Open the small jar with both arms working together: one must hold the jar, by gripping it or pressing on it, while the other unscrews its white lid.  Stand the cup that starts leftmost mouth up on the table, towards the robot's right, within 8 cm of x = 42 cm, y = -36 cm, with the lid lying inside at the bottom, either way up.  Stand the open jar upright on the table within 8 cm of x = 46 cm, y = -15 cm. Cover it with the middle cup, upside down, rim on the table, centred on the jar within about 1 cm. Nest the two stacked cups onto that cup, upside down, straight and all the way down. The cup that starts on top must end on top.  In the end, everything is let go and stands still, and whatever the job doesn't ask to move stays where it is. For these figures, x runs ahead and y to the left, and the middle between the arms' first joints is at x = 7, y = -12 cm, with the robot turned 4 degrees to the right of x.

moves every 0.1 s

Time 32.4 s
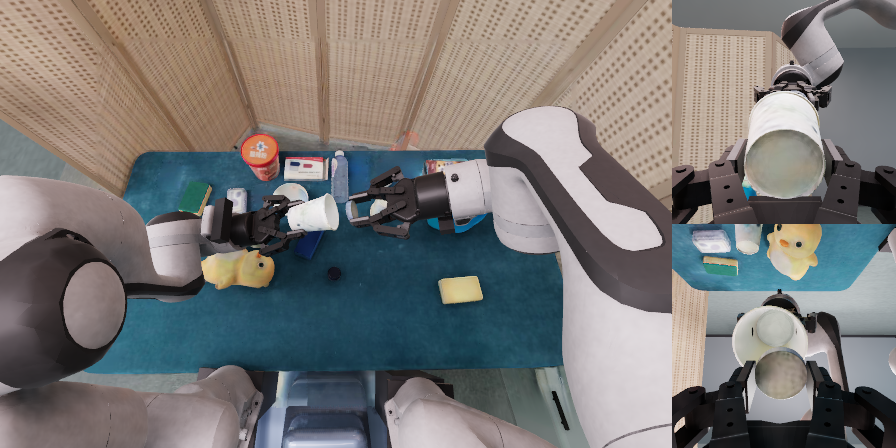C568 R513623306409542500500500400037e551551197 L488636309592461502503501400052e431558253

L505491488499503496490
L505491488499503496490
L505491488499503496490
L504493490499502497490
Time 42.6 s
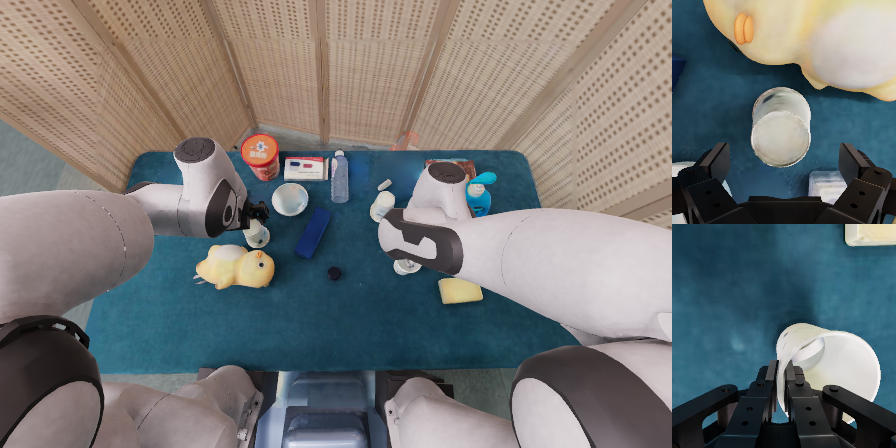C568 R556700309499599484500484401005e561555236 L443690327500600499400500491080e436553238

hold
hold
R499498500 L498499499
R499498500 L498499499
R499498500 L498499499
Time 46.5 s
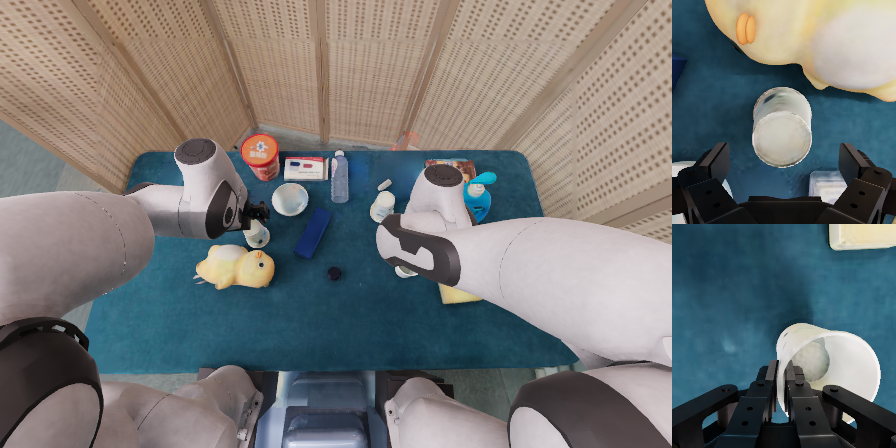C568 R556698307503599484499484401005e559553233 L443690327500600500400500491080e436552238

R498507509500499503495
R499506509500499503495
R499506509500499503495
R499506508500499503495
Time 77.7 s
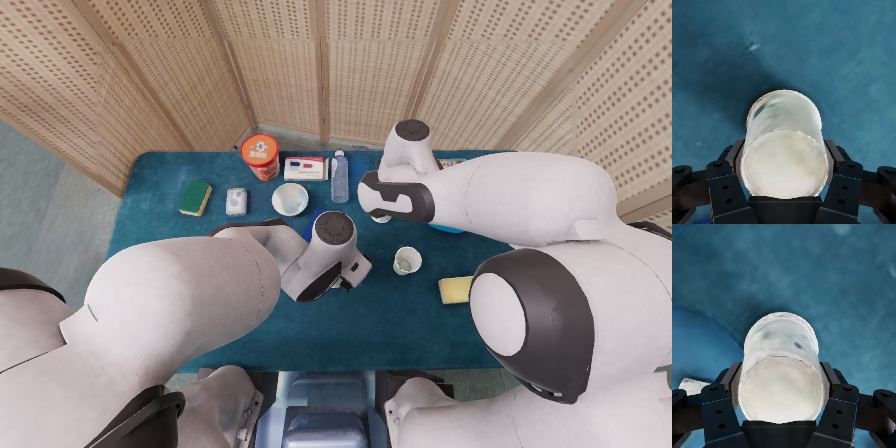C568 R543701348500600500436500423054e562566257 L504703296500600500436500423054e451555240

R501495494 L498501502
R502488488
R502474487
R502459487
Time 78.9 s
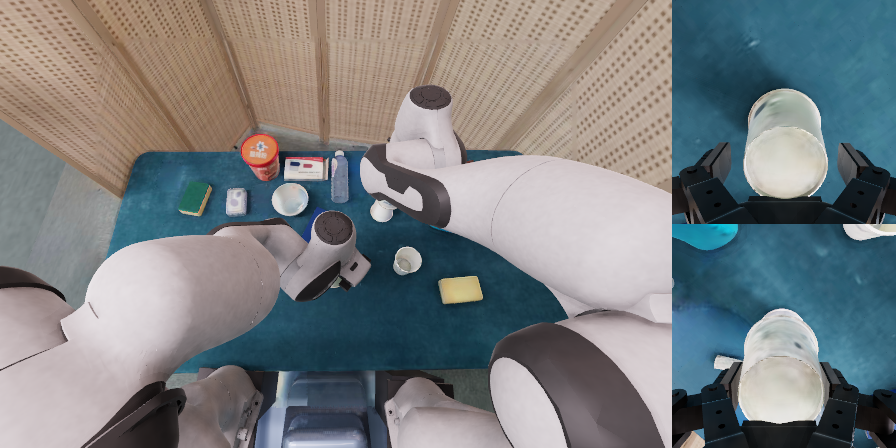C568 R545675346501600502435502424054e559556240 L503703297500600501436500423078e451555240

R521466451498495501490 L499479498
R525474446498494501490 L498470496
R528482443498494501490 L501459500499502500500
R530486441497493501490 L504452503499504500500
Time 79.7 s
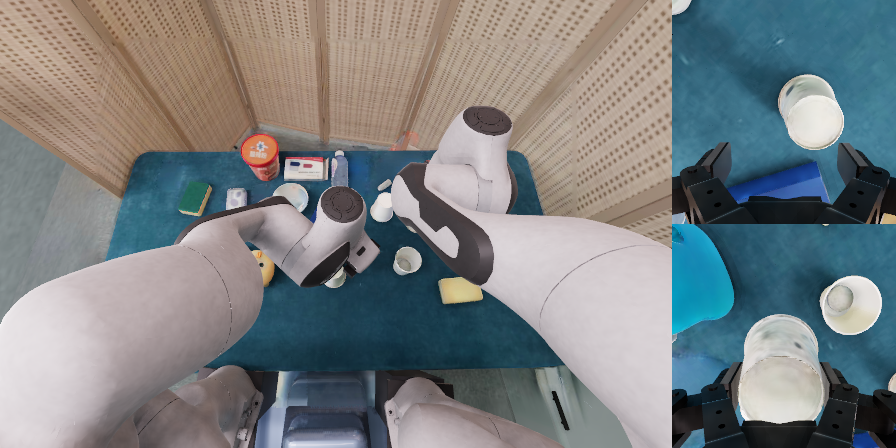C568 R561668325501600501441502419054e556551219 L506687303500600503431502428078e446552231

R528494443499494502490 L528495528496520500500
R527495443499494502490 L530501532496521501500
R527496444499493502490 L530504534496521501500
R527497444499493502490 L530504536496522502500
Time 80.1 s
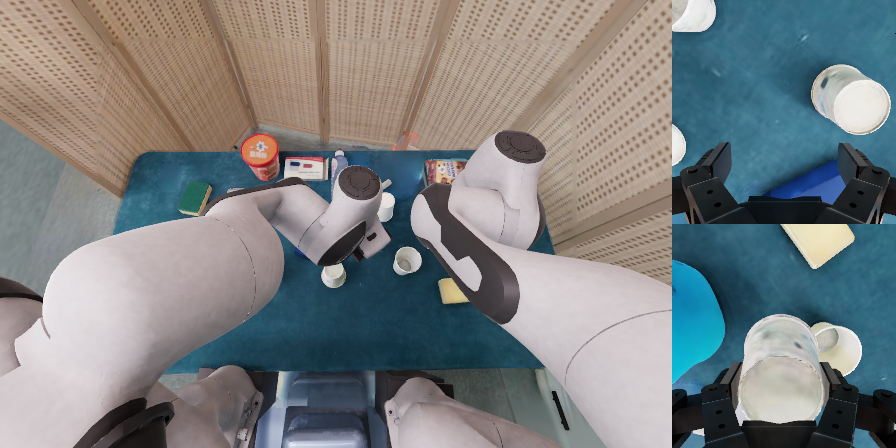C568 R571668312501600500445501416054e555550207 L516685313501600503418503443078e451555239

R526498444499493502490 L530503537497522502500
R526499445499494502490 L529502537497522502500
R516498457500495501490 L530501538497523501500
R508497469500496501490 L531500539497523501500
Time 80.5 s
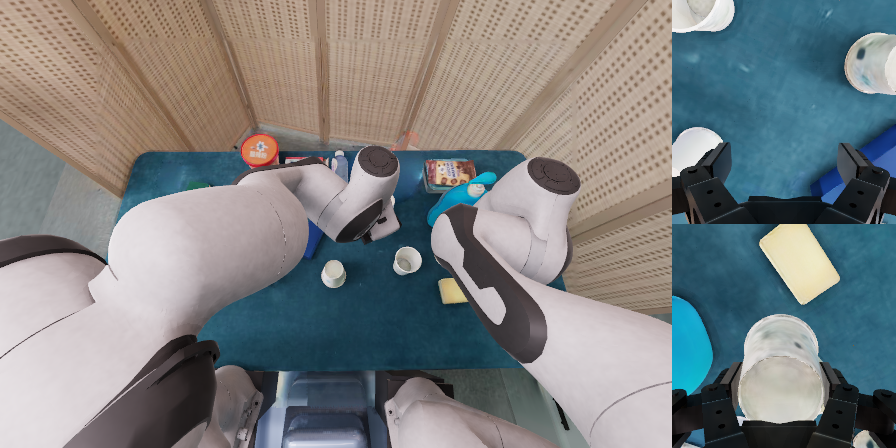C568 R579668301501600500448501415054e553551198 L524686323501600503408502460078e456559248

R501496479500497501490 L530500537497522501500
R498496485499497501490 L531500537497518502500
R498496487499497501490 L532500537497515502500
R498497488499497501490 L532500535497513501500
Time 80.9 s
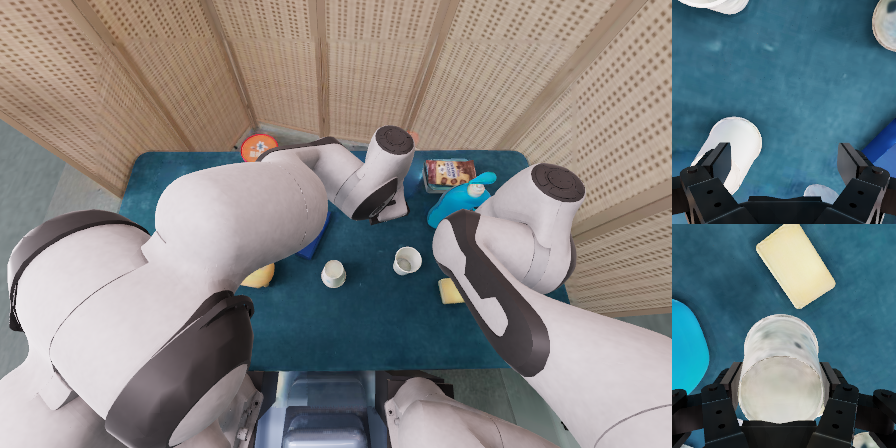C568 R579668299501600500449501414054e553551195 L531686334501600503403501475078e461565256

R498497489 L527500528497510501500
R498497492 L524503523497508501500
R498498495 L520504518497506501500
R498499498 L518504515497505501500
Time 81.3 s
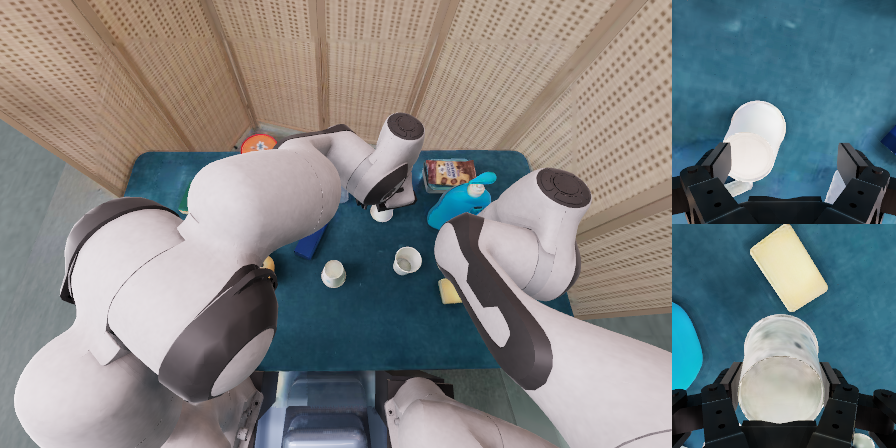C568 R579667296500600500451500413054e551552193 L537688342501600503402501479078e465571263

L517504512497504501500
R499501502 L515502509497504501500
R500501502 L514501507497504501500
R500501502 L513500505498504501500
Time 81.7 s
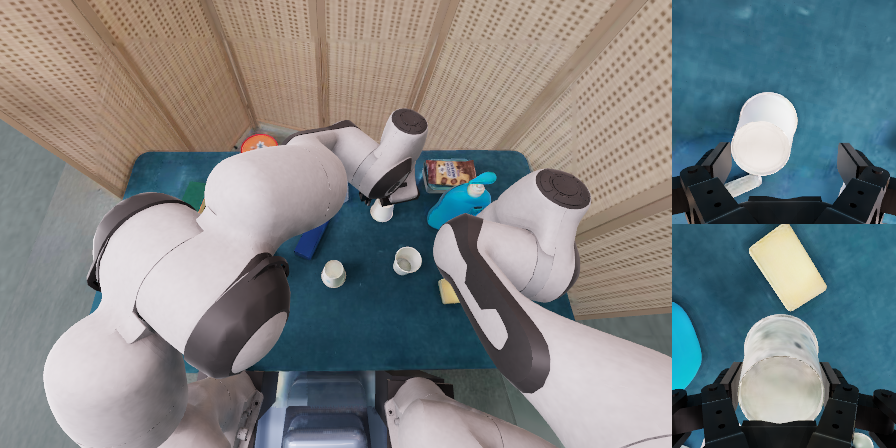C568 R578667296500600500451500413054e551552192 L540690346501600502402501478078e467575266

R501501502 L512499504498504501500
R500501502 L512499504498504501500
R500501502 L511498503498504501500
R500501502 L509497501498504501500
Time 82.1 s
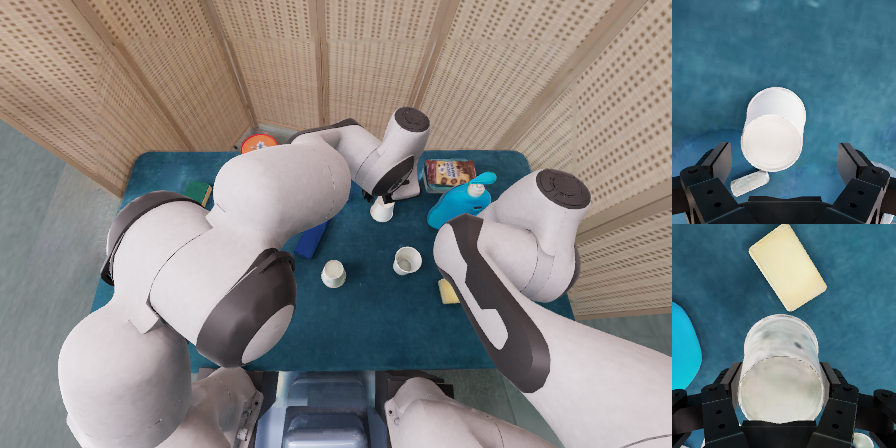C568 R578667296500600500451500413054e551552192 L541691348501600502402502479078e468577268

R500501502 L507496499498504501500
R500501502 L506496497498504502500
R500501502 L505495496498504502500
R500500502 L505495497498504501500
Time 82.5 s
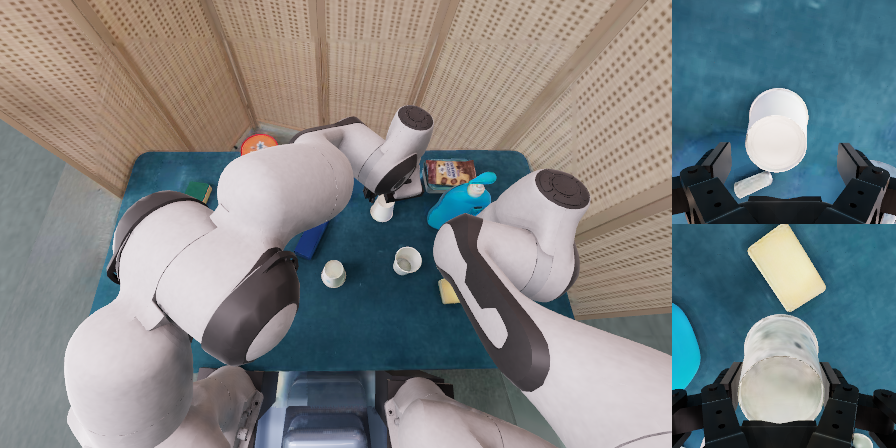C568 R578668296500600500451500413054e551552192 L543691348500600501402500481078e469578268

R500499503 L503497498
R500499503
R500499502
hold
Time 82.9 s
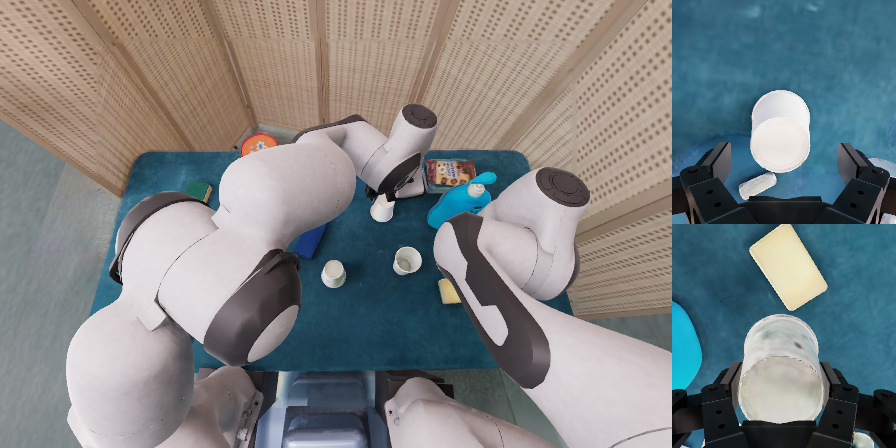C568 R578667296500600500451500413054e551552193 L543690348499600501401500483078e469578268

hold
hold
hold
hold
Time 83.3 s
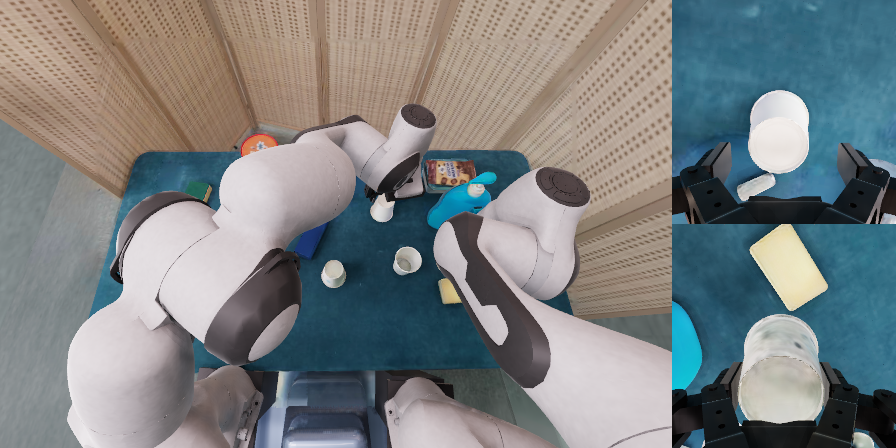C568 R578667296500600500451500413054e551552193 L543690348499600500402500483078e469578268

hold
hold
L503510504
L505521509
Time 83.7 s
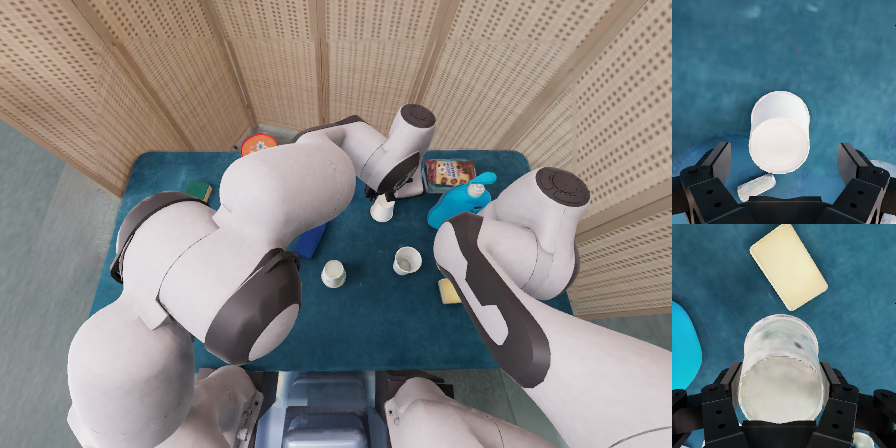C568 R578667296500600500451500413054e551552193 L543691348500600500402500482078e469579269

L505530509
L505536508
L505534506
L505529505
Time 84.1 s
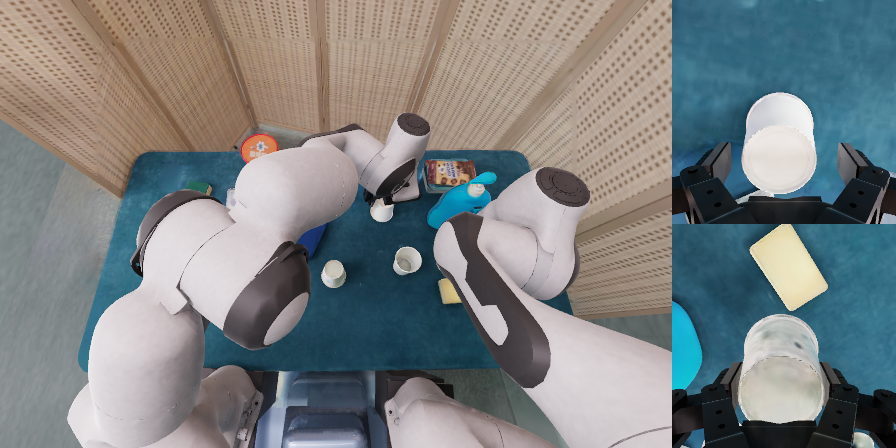C568 R578667296500600500451500413054e551552193 L543700348499600498402499482078e471583272

L505520504
L504512504
L503506504
L503502504
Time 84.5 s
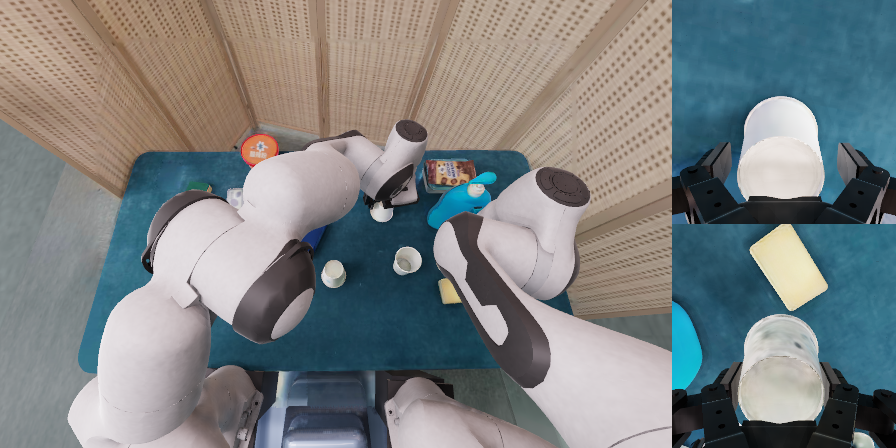C568 R578667296500600500451500413054e551552193 L543704348499600498402499482078e472585273

L503501504
L503501504
L502501504503500500460
L501502503502500500460
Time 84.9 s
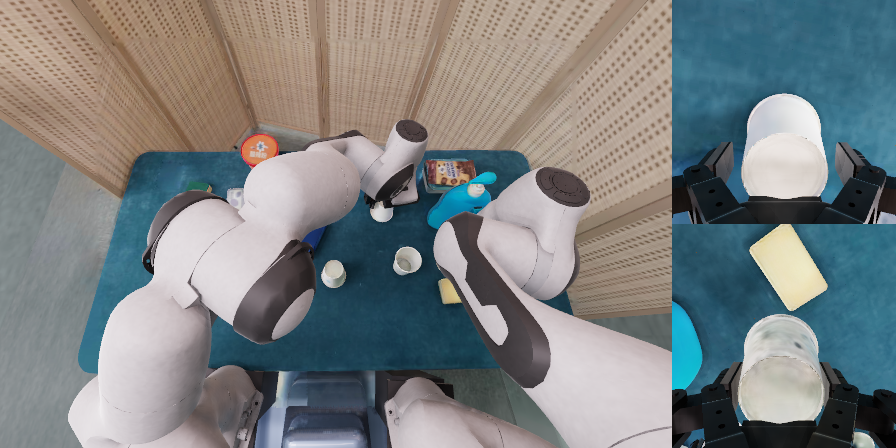C568 R578667296500600500450500413054e551552193 L544704349500600499402500482070e472585273

L500502502502500500460
L500502501501500500460
L499502500501500501460
L498502500500500501460
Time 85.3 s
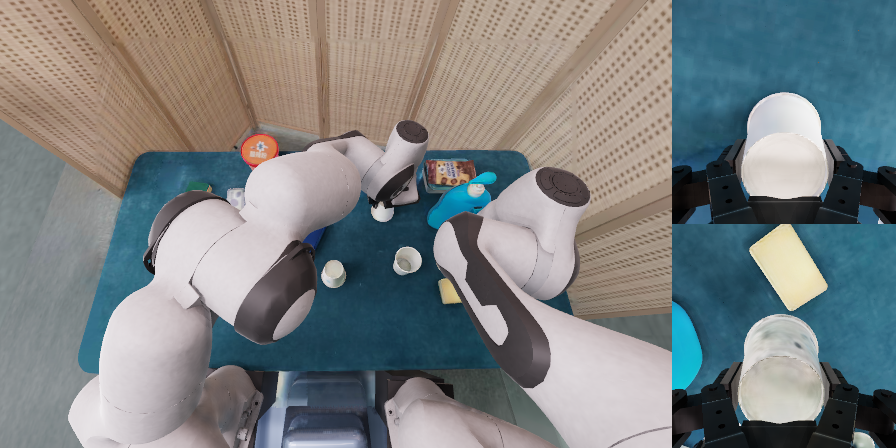C568 R578667296500600500450500413054e551552193 L544704349500600500402500483054e473585273

L498502500500499501460
L498502500500499500460
L498502500
L498502500
L494479493
L491457487
L483440472
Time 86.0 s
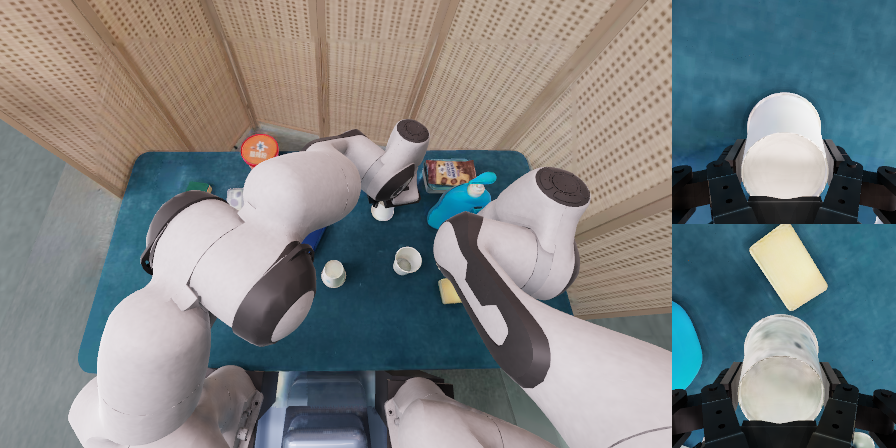C568 R578667296500600500450500413054e551552193 L544701349500600501402501483054e472583271

L475428456
L476440457
L472442446
L469445439497499500490
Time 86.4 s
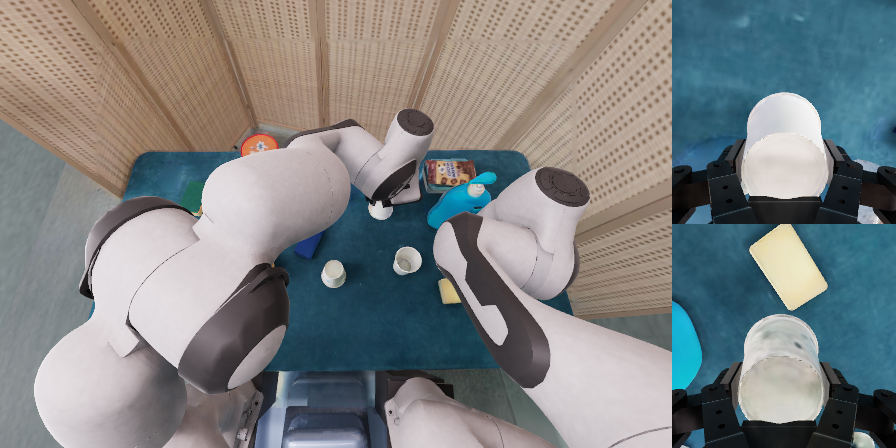C568 R578667296500600500450500413054e551552193 L539685342500600503401500483054e466571262

L475459447496499500490
L472465448496499500490
L471470450496499500490
L468473448496499499490
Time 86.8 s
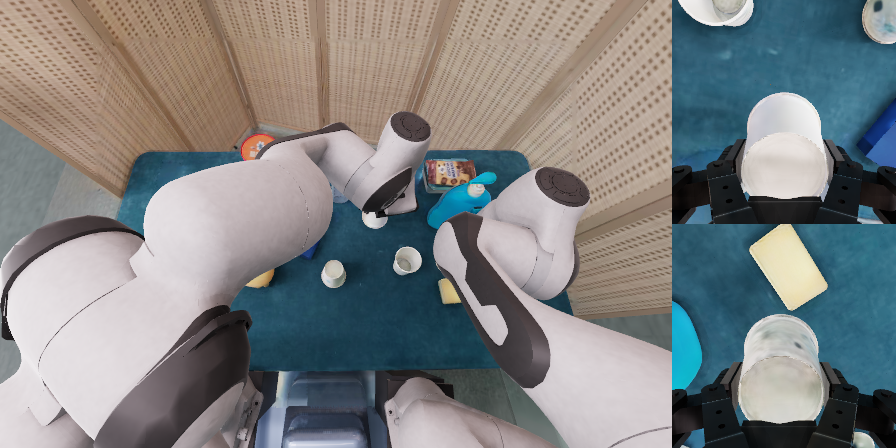C568 R578667296500600500450500413054e551552193 L533677332499600503402499483054e460562252

L473477456497499499490
L470481455497500499490
L467485455
L463489452498500498490
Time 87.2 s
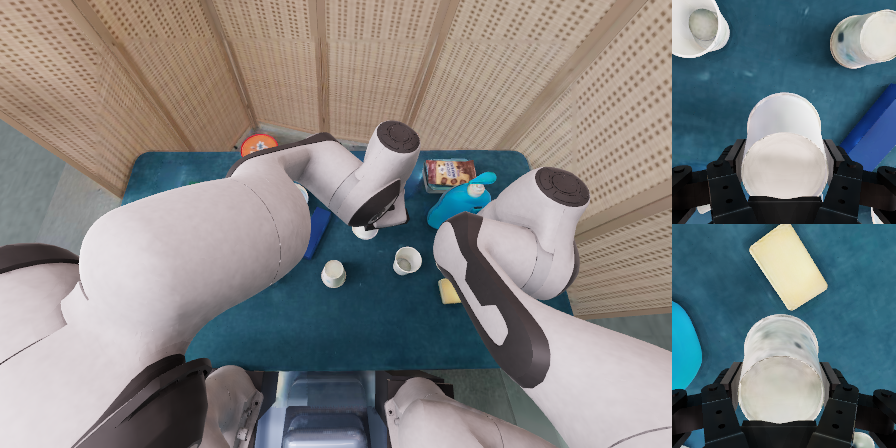C568 R578667296500600500450500413054e551552193 L525674322498600501402498481054e454557244

L469491459498501498490
L469493458499502497490
L468494457499502497490
L467496455499502497490
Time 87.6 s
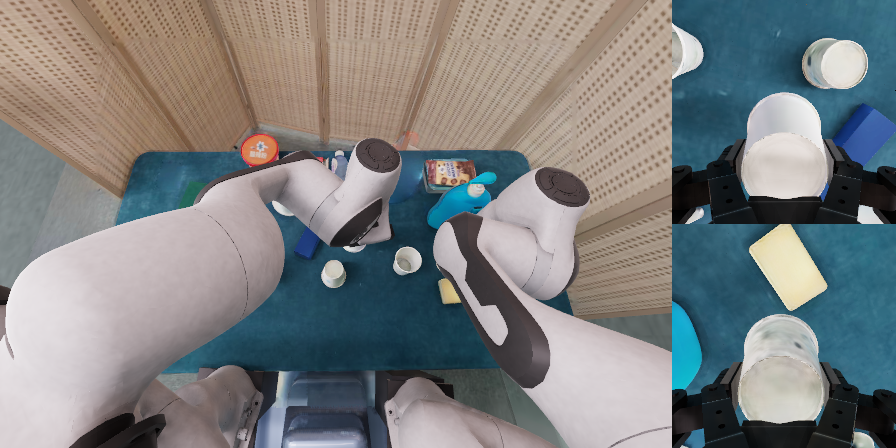C568 R578667296500600500450500413054e551552193 L516674313497600501402498480054e449553236

L471496461499502497490
L475497464500502497490
L479499468500502497490
L482501471500502497490
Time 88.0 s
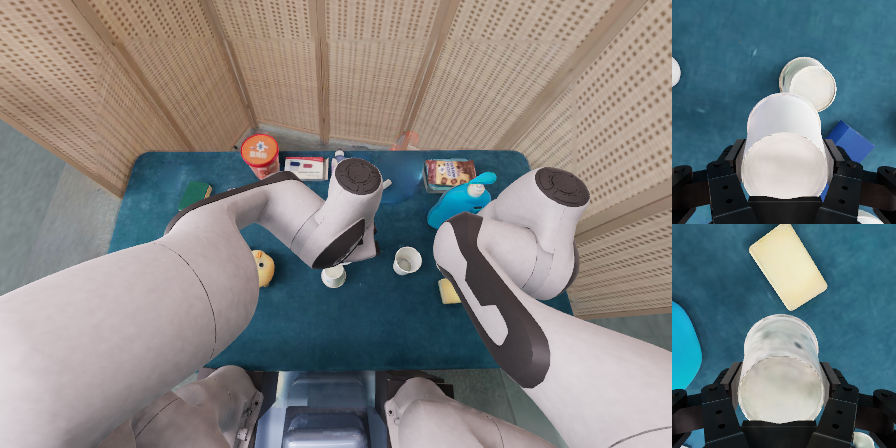C568 R578667296500600500450500413054e551552193 L510676306498600501402498480054e445551229

L485501474499502498490
L488500477499502498490
L491499480499502498490
L493498482499502497490
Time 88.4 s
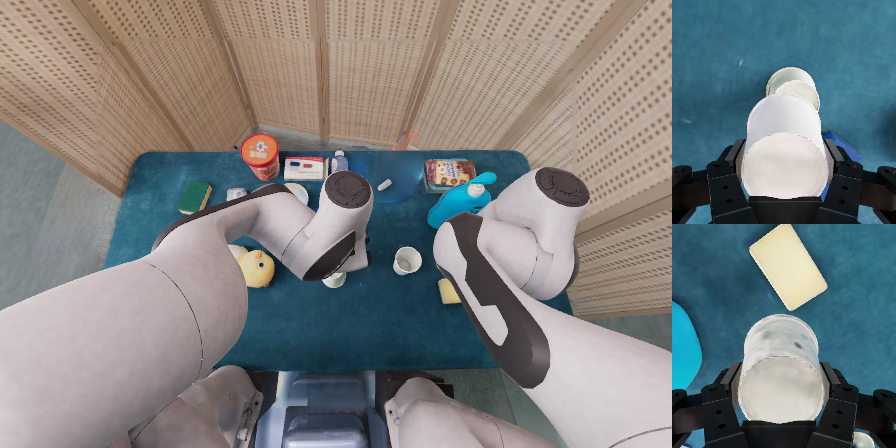C568 R578667296500600500450500413054e551552193 L506677302497600501402498480054e443551226

L494498483500502497490
L494498483500502497490
L494498483500502498490
L496497485499502498490
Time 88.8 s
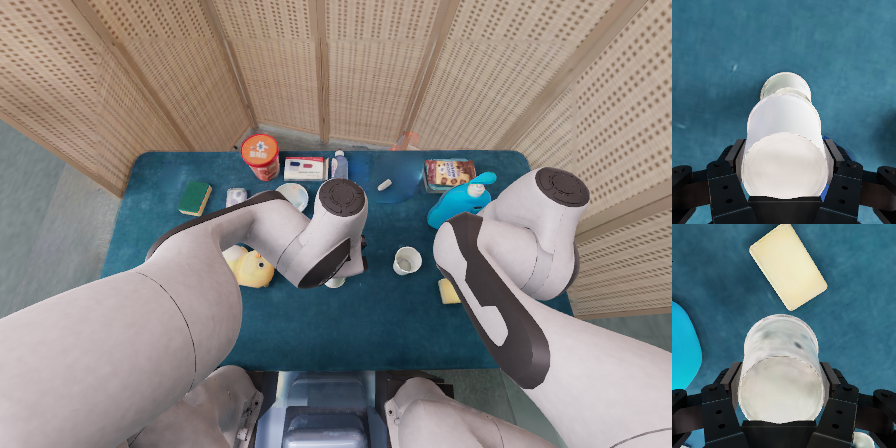C568 R578667296500600500450500413054e551552193 L504678299498600501402498480054e442551224

L497495487499502498490
L499495490499502497490
L500494491499502497490
L500495491499502498490
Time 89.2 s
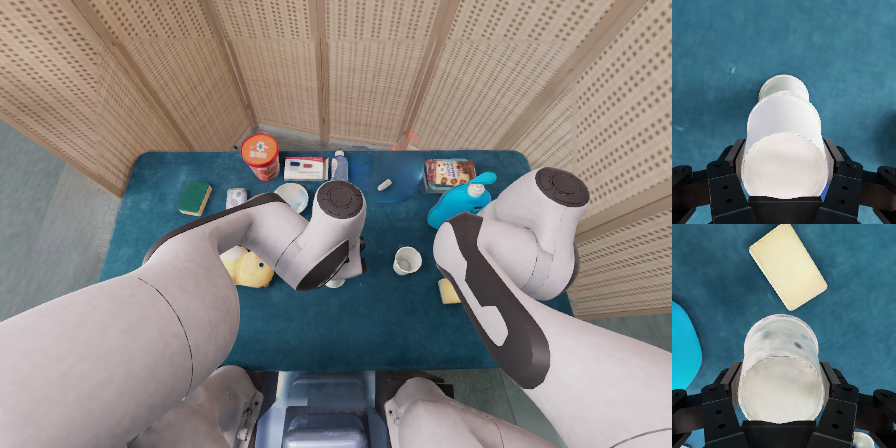C568 R578667296500600500450500413054e551552193 L504678298498600501402498481054e441550223

L500495491499502498490
L499495492
L498496494
L497497497
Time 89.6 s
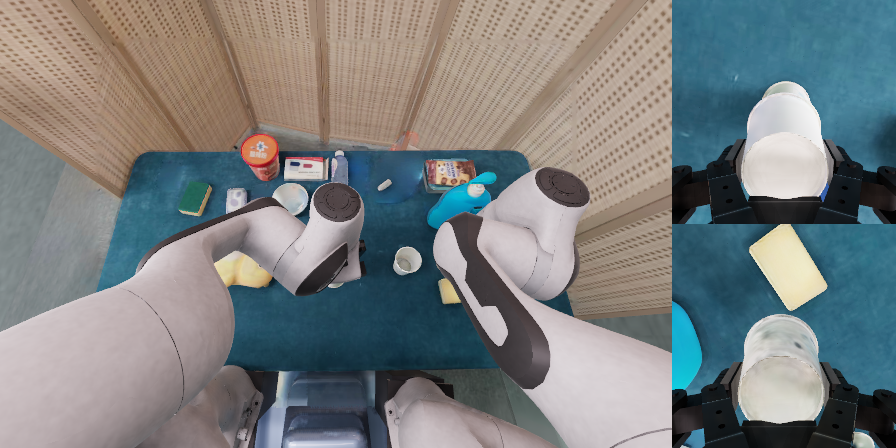C568 R578667296500600500450500413054e551552193 L504677296500600500402500482054e440550221

L498499500
hold
hold
hold
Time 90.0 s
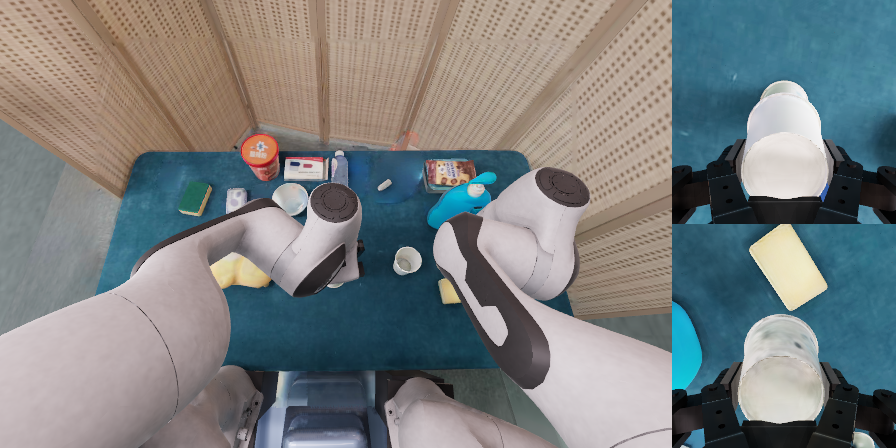C568 R578667296500600500450500413054e551552193 L504677296500600501402500482054e440550220

hold
hold
hold
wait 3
L502500501
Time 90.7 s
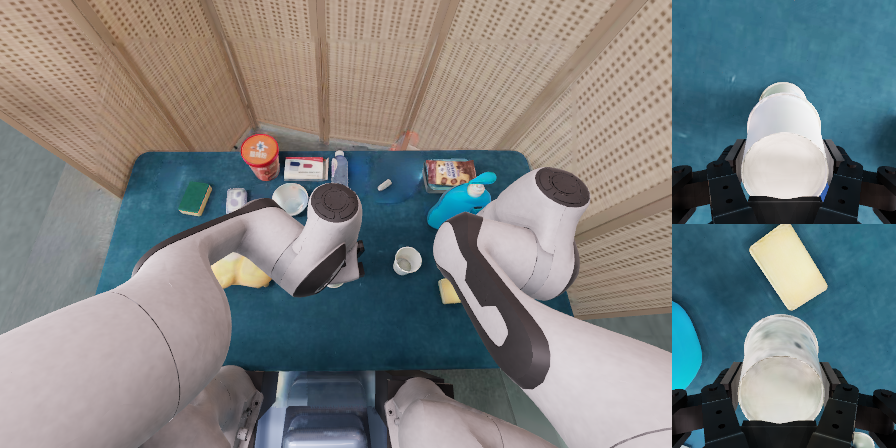C568 R578667296500600500450500413054e551552193 L503677296500600500402500482054e440550220

hold
hold
hold
hold
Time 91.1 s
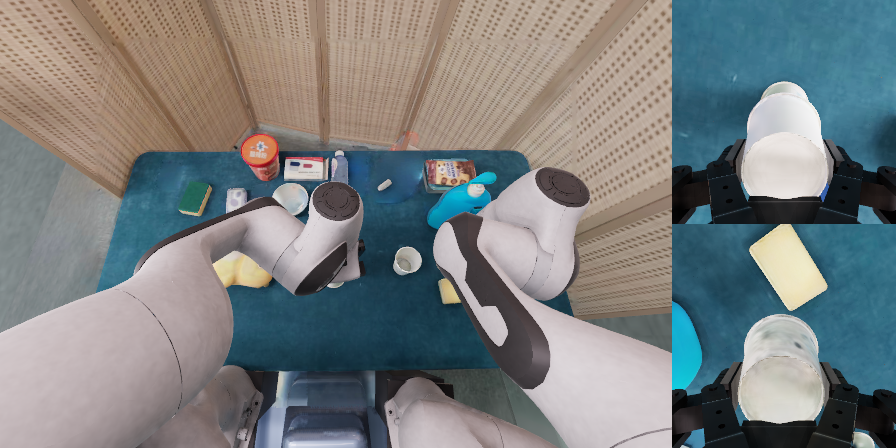C568 R578667296500600500450500413054e551552193 L504677296500600500402500482054e441550221

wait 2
L500506500
L501512500
L501522500
L502530501
L502536503
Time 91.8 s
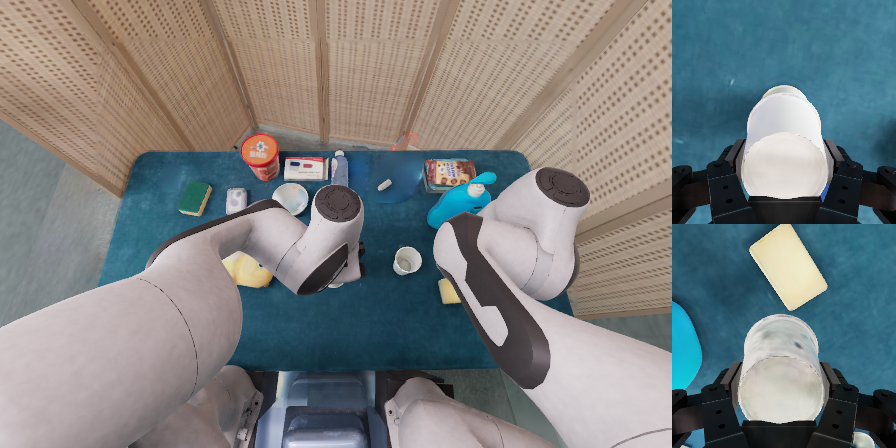C568 R578667296500600500450500413054e551552193 L504682296499600498402499482054e443551224

L501540503
L500541503
L499540504
L499534503503499500490
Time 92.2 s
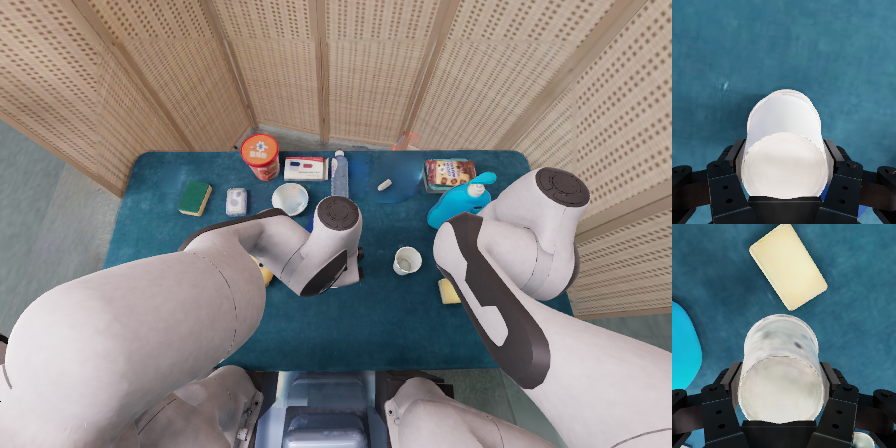C568 R578667296500600500450500413054e551552193 L505693296500600497401499483054e447552232

L498528502503499500490
L497519500503499500490
L496513500503499499490
L496507500504499499490
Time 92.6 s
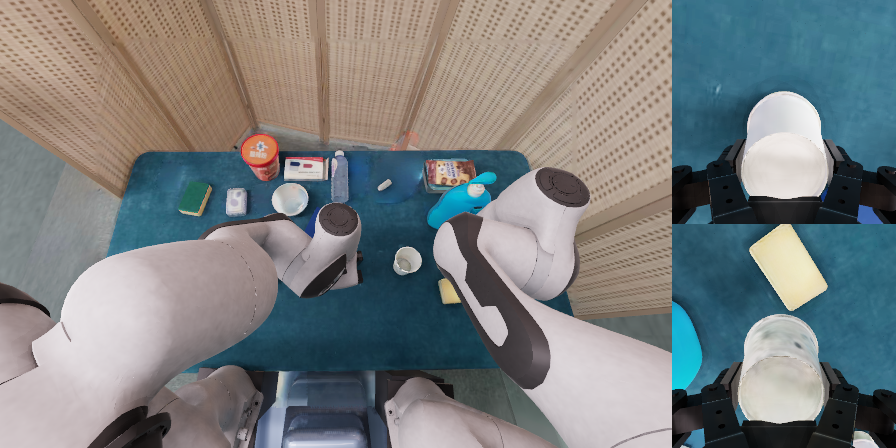C568 R578667296500600500450500413054e551552193 L505699296499600497401499483054e450554237

L496504501504499499490
L497502501504499500490
L497501501503499500490
L497501501503499500490
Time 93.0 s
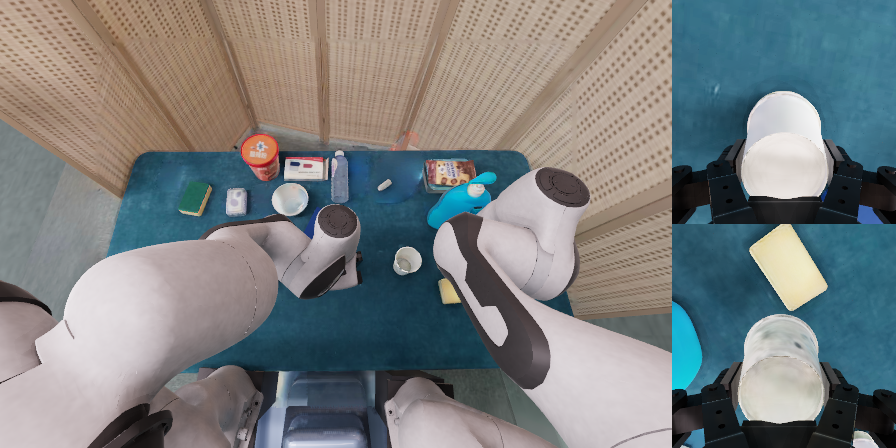C568 R578667296500600500450500413054e551552193 L504699296499600498402499483054e450554237

L497501501503499499490
L497501501
L497500500
L498499500501500500524
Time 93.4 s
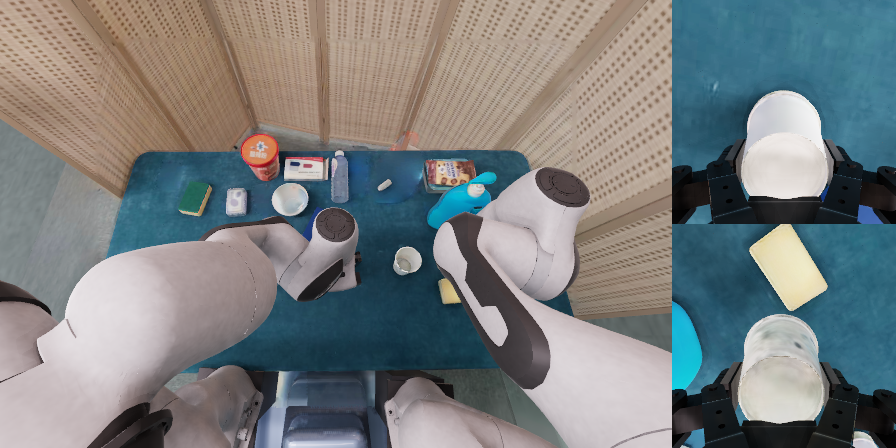C568 R578667296500600500450500413054e551552193 L504700296500600500402500482054e450554237

L499499500501500500524
L500498501501500500524
L500498500500500500518
R486495500 L498488499500500500508
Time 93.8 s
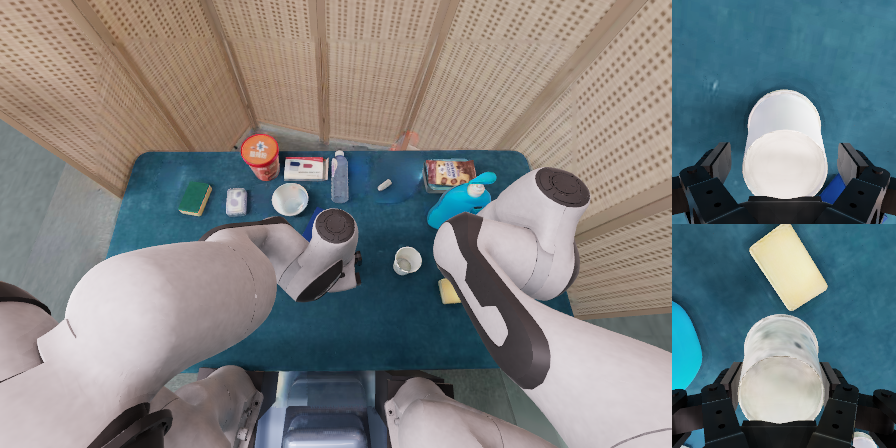C568 R578667296500600500451500413054e551552193 L504700296500600500402500482078e450554237

R472490500 L497478497
R459485499 L496470496
R465486498 L496474494
R461486496 L493468494
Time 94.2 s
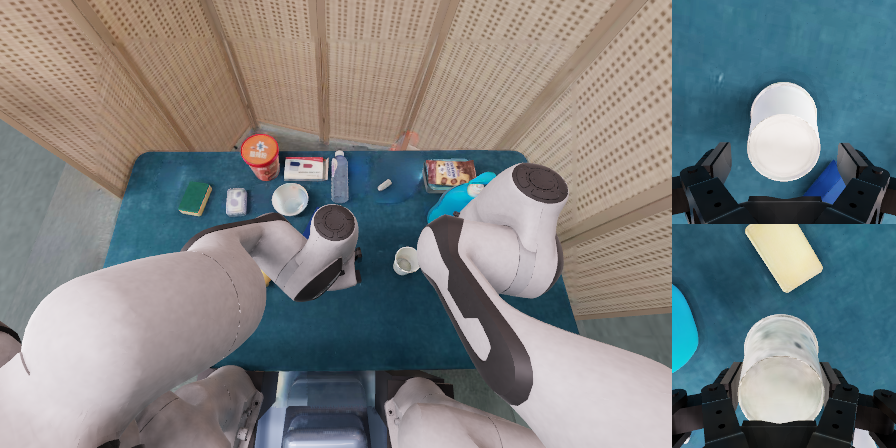C568 R570665298501600501451502413054e551552190 L503693297500600502402501481078e447552231

R458487495499500501490 L490463493
R452487494498499502490 L487457493497501500500
R461489495 L489466494497502500500
R460491495498499502490 L480470495498502499500
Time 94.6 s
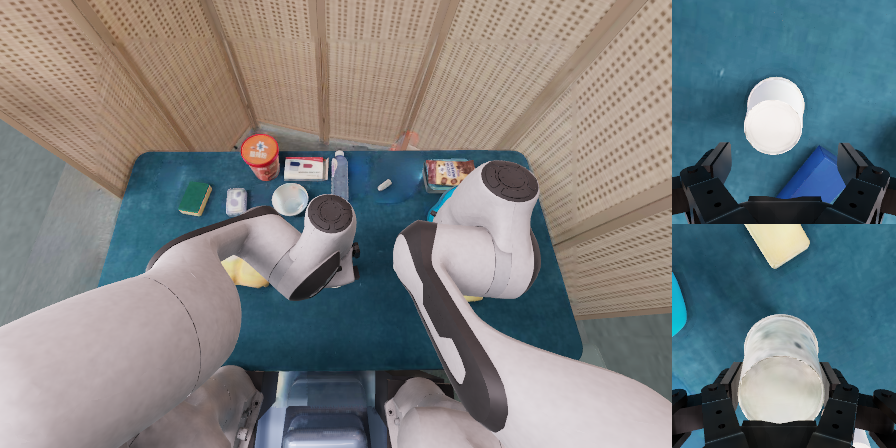C568 R559663297502600501453502412054e550553186 L501683297499600503402500480078e441550223

R457492496498498502490 L470475495497502499500
R451493497498498502490 L461477495497502499500
R460494497498498502490 L469483495497502499500
R458494497498498501490 L467484495497502499500
